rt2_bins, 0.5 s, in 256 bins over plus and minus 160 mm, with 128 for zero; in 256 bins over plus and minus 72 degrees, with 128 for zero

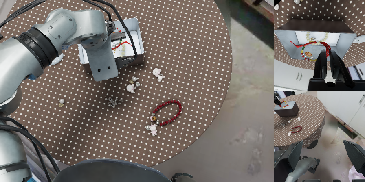R 156 -277 192, 75 35 -56, 36 -93 -10, 82. L 362 136 84, 22 8 -97, -39 92 -1, 5. Camera 103 7 718, 25 4 -97, 16 -99 0

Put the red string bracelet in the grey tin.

0 128 128 128 128 128 128 0 127 127 99 128 128 128 255
